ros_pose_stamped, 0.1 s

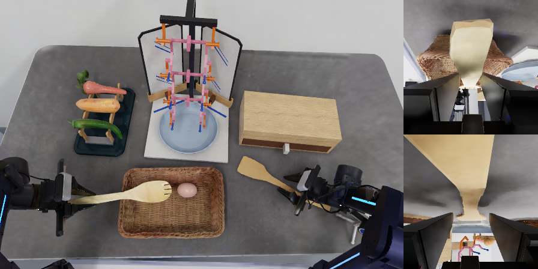R 291 -275 18, 42 67 -61, -85 53 0, 45. L 200 264 119, 17 -69 -70, 98 22 2, 23. Camera -3 5 860, 48 -3 -88, 2 -100 4
right_pose: {position: {x: 0.2914, y: -0.2750, z: 0.0184}, orientation: {x: -0.436, y: 0.783, z: 0.215, w: 0.387}}
right_gripper: {position: 0.0455}
left_pose: {position: {x: 0.1999, y: 0.2642, z: 0.1195}, orientation: {x: 0.579, y: 0.717, z: -0.235, w: 0.309}}
left_gripper: {position: 0.0228}

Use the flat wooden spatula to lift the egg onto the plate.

right_pose: {position: {x: 0.2915, y: -0.2750, z: 0.0089}, orientation: {x: -0.438, y: 0.781, z: 0.214, w: 0.391}}
right_gripper: {position: 0.0462}
left_gripper: {position: 0.0000}
